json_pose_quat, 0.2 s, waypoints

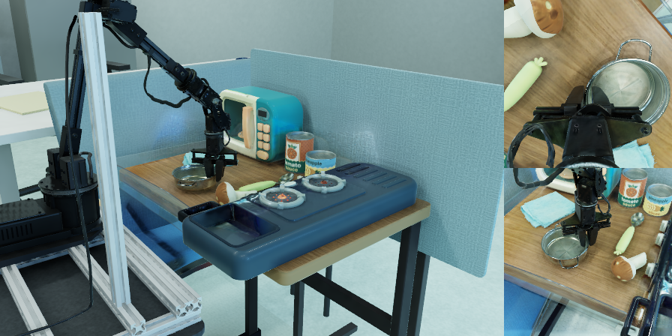R 306 18 29, 1 0 -100, -69 72 -1, 9. Camera -218 -833 415, 55 76 -35, 81 -59 0
{"arm": {"position": [0.306, 0.018, 0.029], "rotation": [0.007, -0.374, 0.928, -0.001], "gripper": 0.009}}

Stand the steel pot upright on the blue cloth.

{"arm": {"position": [0.307, 0.019, 0.031], "rotation": [0.008, -0.374, 0.928, -0.001], "gripper": 0.000}}
